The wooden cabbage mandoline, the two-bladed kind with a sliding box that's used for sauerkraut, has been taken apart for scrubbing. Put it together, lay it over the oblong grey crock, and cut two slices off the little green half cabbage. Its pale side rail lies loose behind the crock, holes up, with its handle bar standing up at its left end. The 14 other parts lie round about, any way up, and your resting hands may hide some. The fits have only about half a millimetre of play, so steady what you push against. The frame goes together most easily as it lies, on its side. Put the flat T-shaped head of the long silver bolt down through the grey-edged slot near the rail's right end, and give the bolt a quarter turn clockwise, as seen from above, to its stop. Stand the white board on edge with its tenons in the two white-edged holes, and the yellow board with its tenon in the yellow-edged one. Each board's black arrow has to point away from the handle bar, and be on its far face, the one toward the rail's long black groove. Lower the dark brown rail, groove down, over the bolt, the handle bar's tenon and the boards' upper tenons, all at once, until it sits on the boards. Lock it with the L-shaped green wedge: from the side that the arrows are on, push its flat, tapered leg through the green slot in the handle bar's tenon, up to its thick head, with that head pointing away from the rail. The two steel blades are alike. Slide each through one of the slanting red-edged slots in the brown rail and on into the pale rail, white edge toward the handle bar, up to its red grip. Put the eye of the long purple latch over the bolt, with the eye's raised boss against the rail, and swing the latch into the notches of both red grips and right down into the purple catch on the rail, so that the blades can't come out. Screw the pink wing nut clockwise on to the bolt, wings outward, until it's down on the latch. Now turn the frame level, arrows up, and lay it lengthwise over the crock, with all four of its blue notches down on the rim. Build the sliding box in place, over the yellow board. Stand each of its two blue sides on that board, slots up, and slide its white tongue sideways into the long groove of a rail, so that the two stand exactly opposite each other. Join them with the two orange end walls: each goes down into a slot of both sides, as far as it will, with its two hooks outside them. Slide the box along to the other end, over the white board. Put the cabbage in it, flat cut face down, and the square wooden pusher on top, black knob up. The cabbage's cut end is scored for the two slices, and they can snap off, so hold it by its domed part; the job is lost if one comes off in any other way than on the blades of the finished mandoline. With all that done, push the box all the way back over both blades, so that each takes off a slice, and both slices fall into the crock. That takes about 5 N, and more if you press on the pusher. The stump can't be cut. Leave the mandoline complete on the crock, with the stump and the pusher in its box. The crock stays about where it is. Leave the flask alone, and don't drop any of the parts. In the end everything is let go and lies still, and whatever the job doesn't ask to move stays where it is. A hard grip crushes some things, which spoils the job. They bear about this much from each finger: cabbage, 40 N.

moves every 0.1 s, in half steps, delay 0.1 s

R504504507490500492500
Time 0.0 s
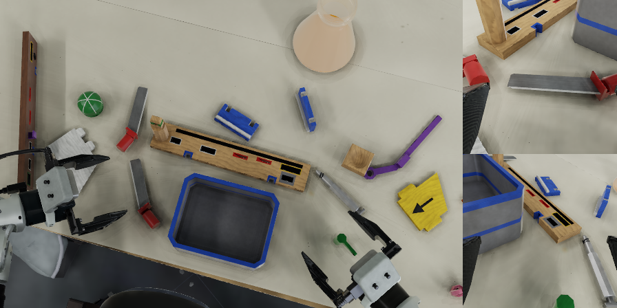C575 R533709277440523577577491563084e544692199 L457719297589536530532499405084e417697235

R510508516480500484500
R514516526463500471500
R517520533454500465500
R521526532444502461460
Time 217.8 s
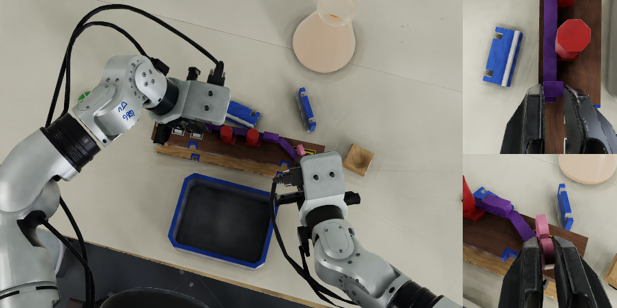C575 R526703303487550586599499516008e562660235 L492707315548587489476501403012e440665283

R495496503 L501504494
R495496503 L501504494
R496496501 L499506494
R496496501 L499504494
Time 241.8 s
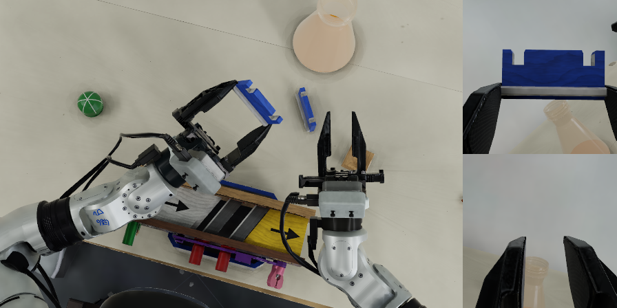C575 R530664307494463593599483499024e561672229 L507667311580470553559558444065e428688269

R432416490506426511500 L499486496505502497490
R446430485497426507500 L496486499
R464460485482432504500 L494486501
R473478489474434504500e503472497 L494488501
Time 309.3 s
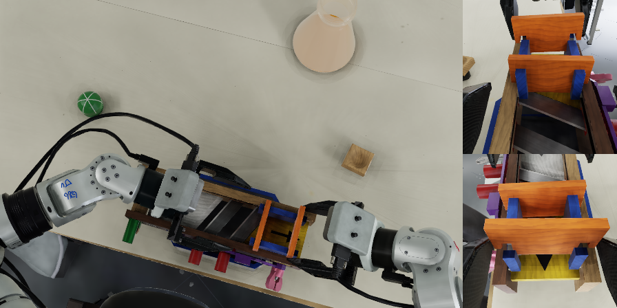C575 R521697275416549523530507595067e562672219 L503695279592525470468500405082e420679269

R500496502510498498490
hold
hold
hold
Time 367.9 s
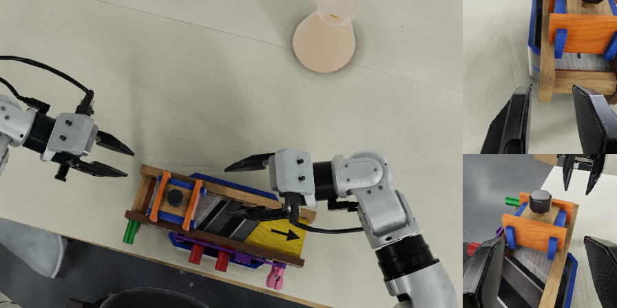C575 R498688287403526496495500600052e555674245 L465699299583549474471499404026e414674264

L497500507
hold
L502496500
L502494500
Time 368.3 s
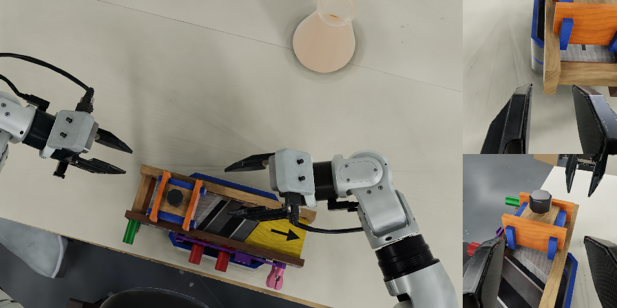C575 R498688287403526496495500600052e555674245 L464700300582551475471498404026e414673265

L502494500
L502494500
L500494500
hold
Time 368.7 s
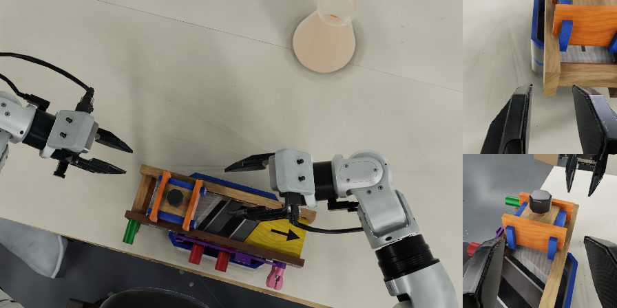C575 R498688287403526496495500600052e555674245 L464699300582551474471499404026e414673265

hold
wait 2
L511504496
L523508491
L521510491500500498500
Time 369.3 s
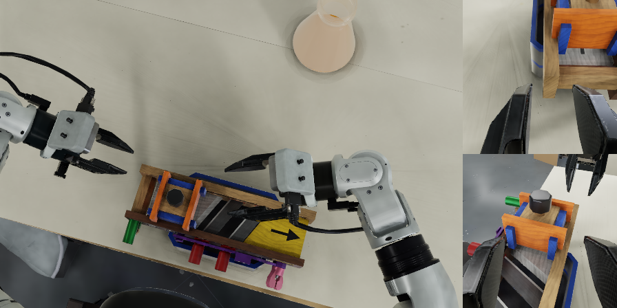C575 R498688287403526496495500600052e555674245 L465699300583550474470500405026e414673265

L517514492
L517514494
L519514492
L517516492
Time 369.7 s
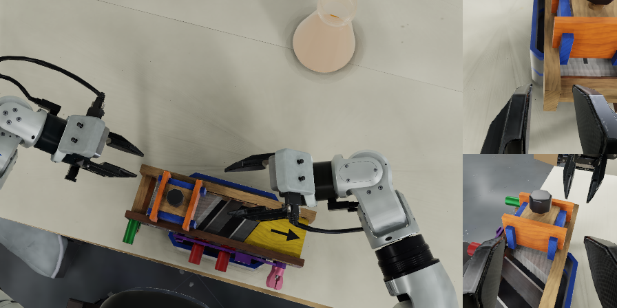C575 R498688287403526496495500600052e555674245 L468700299583549475470501405026e414674265

L513516493
L513514493
L513514493
L511514494
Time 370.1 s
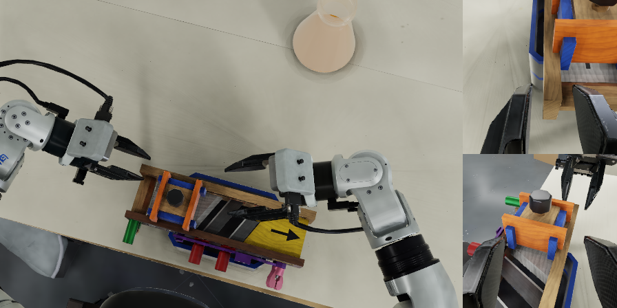C575 R498688287403526496495500600052e555674245 L471701298583549475470501404026e415674265

L507512496497500503474
L503508497498500502474e501494504
L503506497498500500488
L501506496498502500489
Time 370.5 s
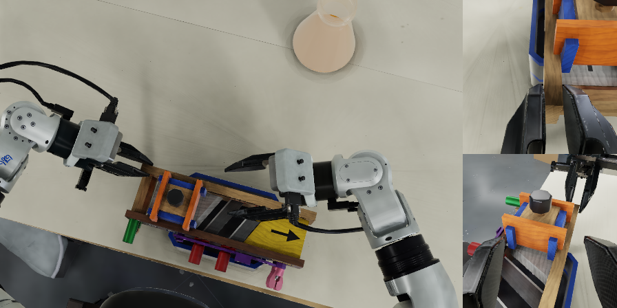C575 R498688287403526496495500600052e555674245 L472702298583550475471500404012e415674265

L501506496498502500489
L502506498
L502506498
L502506498
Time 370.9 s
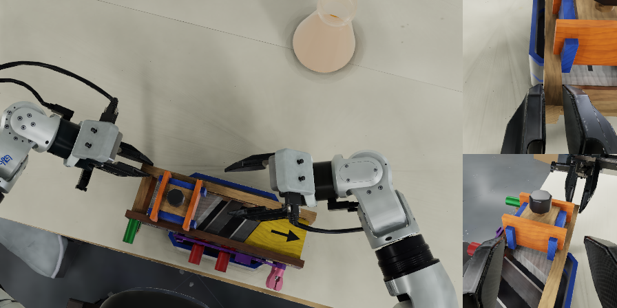C575 R498688287403526496495500600052e555674245 L472702298583550475470500404012e415674265

L502506498
L502504498
L502504498
L502504498
L502504498
L502504498
L502504498
L502504498
L502504498
L502504498
L502504498
R489500498496512499500 L502504498
R481500496493522497500 L502504498
R465500489491532488486 L502504498
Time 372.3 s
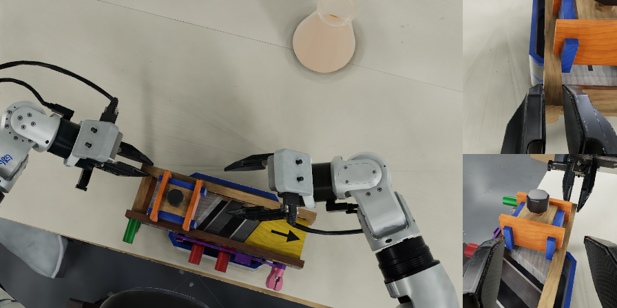C575 R497688288404527500500501600052e556673244 L472702298583550474470500405012e415674266

R454500487491536479486 L502504498
R452502486494532471492 L502504498
R456504487495528466500 L502504498
R467506491498520470500 L502504498
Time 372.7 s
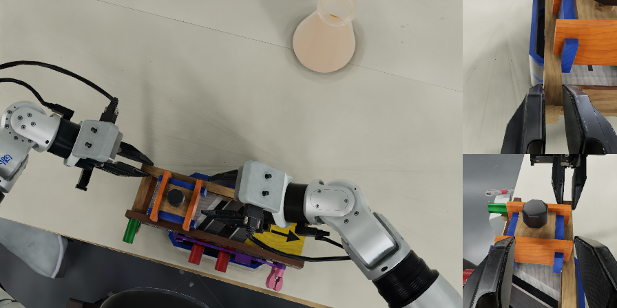C575 R490688286410539518520503598038e558669242 L472702298583550474470500405012e415674266

R477512491499516476500 L502504498
R489510494499508486500 L502504498
R493508495499502494500 L502504498
R498504500 L502504498
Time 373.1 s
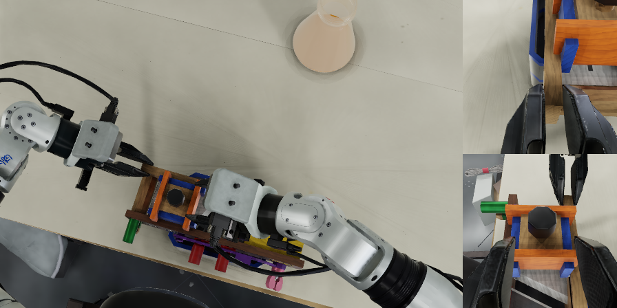C575 R487689285417551525529499596038e557666245 L472702298583550474470500405012e415674266

L502504498
L502504498
L502504498
L502504498
L502504498
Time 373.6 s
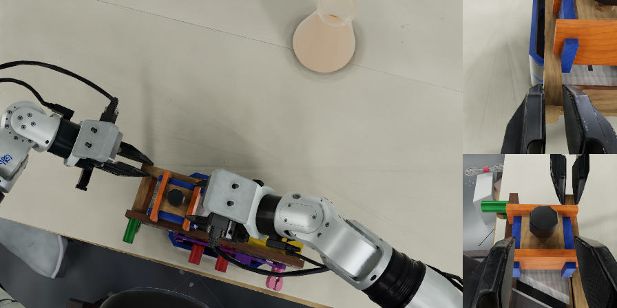C575 R487689285417551525529500596038e557667245 L472702298583550474470500405012e415674266

L502504498
L502504498
L502504498
L502504498
L502504498
R489508504 L502504498
R479514507500502500500 L502504498
R481516506 L502504498
R485514507 L502504498
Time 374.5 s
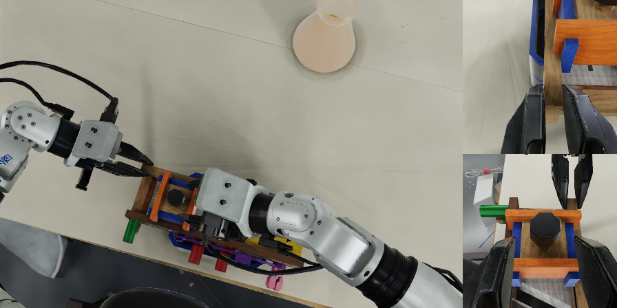C575 R484691285417550525529500596038e556668247 L472702298583550474470500405012e415674266

R487512507 L502504498
R487510507 L502504498
R489510506 L502504498
R493506504 L502504498
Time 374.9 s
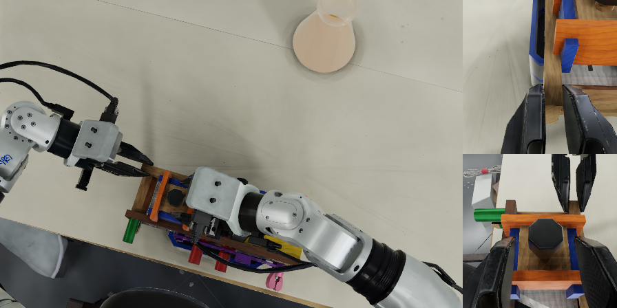C575 R481693286417551525529500596038e554670249 L472702298583550474470500405012e415674266

R493506504 L502504498
R491506504 L502504498
R491504504 L502504498
R497502503502502500462 L502504498
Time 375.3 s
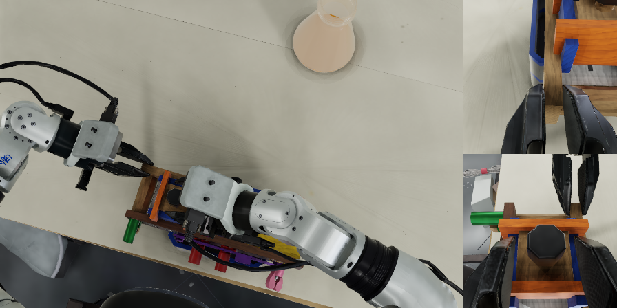C575 R480694287418551525529500596038e553671250 L472702298583550474470500405012e415674266

R500500500502502500462 L502504498
R500500498502500502477 L502504498
R500500498500500502480 L502504498
R500500498500500502480 L502504498
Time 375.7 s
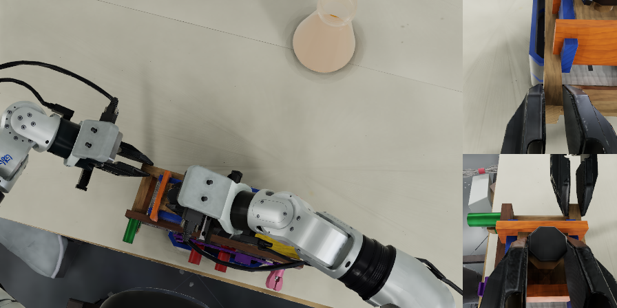C575 R479694287418551527530499595021e552671250 L472702298583550474470500405012e415674266

R502500498500500500480 L502504498
L502504498
L502504498
L502504498
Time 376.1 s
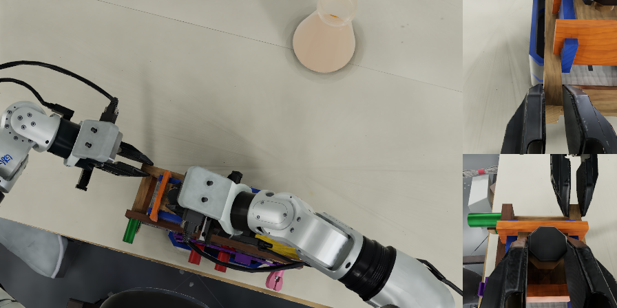C575 R479694287418550527530499595021e553671250 L472702298583550474470500405012e415674266

L502504498
L502504498
L502504498
L502504498
L502504498
L502504498
L502504498
L502504498
L502504498
L502504498
R506500499 L502504498
R513502495 L502504498
R521500491 L502504498
R527502490 L502504498
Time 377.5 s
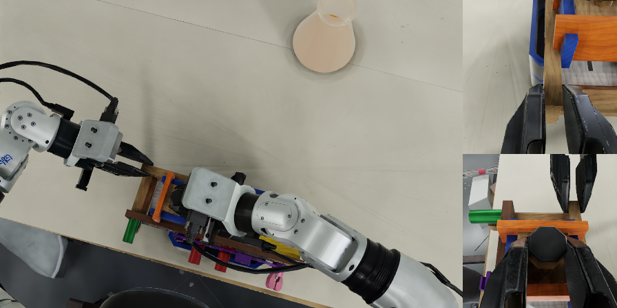C575 R481694287418550527531499595021e554671248 L472702298583550474470500405012e415674266

R528502490 L502504498
R528502490 L502504498
R528500490 L502504498
R528500490 L502504498
